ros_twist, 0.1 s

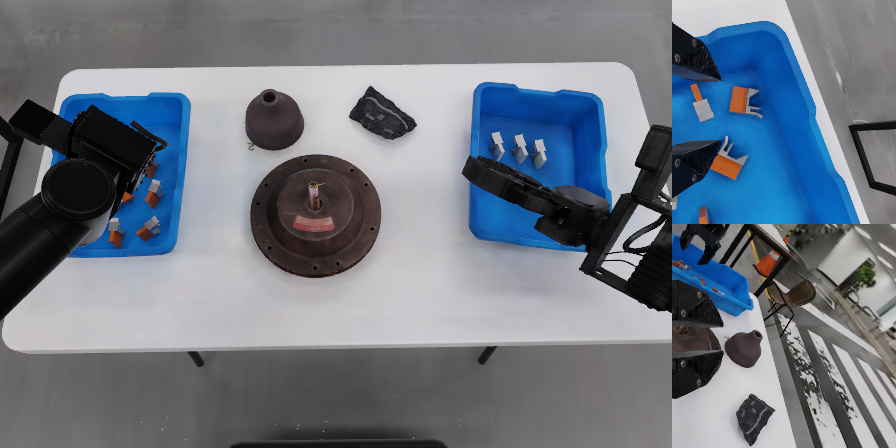R 465 -188 273, 67 65 -36, 35 -70 -63, 21. L 495 393 93, 4 46 -89, 93 -34 -13, 52. Camera 147 5 864, 38 -1 -93, -1 -100 0

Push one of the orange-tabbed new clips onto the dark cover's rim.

right_twist: {linear: {x: 0.000, y: 0.000, z: 0.000}, angular: {x: 0.00, y: 0.00, z: 0.00}}
right_gripper: {position: 0.020}
left_twist: {linear: {x: 0.002, y: 0.066, z: -0.038}, angular: {x: 0.28, y: 0.07, z: 0.25}}
left_gripper: {position: 0.053}
